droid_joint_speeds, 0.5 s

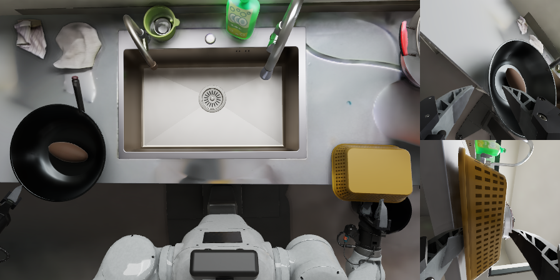R joints 20 79 -52 -94 -68 -34 -64, 106 -485 252, 99 -8 14, -14 -1 99, 75. L joints 39 49 3 -94 -115 37 -29, 127 636 313, 54 0 -84, 59 -72 38, 56. Camera 286 3 1243, 1 4 -100, 0 -100 -4

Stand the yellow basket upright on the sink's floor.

[-0.18, -0.03, 0.13, -0.42, 0.35, 0.07, 0.26, 0.50, 0.00, 0.00, 0.00, 0.00, 0.00, 0.00, 0.00, 0.30]
